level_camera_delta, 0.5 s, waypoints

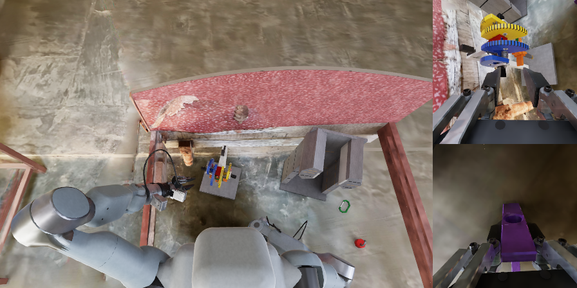R 181 1531 91, -5 100 -6, -73 1 69, 22. L -102 1084 297, 66 65 38, -22 66 -72, 30. Camera 1549, 0 91 40, 100 0 0

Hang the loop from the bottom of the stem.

R487463517500497510478 L500500500500500500501
